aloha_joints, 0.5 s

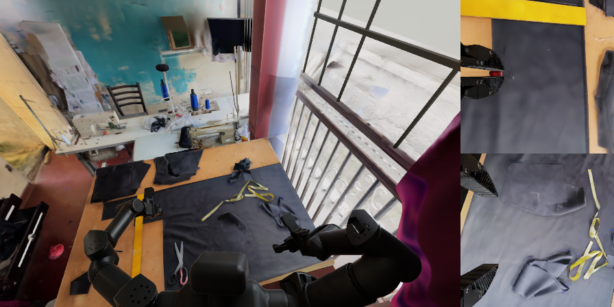R joints 5 -148 28 -150 -112 -3 -5, 303 -281 209, 36 21 -91, 50 -87 0, 105. L joints -71 59 -80 -68 112 49 30, 541 446 63, 34 7 -94, 20 -98 0, 9. Camera -73 -50 1246, 69 2 -72, -1 -100 -3
[-1.234, 1.035, -1.403, -1.178, 1.954, 0.861, 0.531, 0.08, 0.095, -2.575, 0.483, -2.618, -1.958, -0.057, -0.085, 1.00]

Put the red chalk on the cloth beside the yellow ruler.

[-1.283, 0.910, -1.467, -0.864, 1.741, 0.877, 0.236, 0.00, 0.095, -2.575, 0.483, -2.618, -1.958, -0.057, -0.085, 1.00]
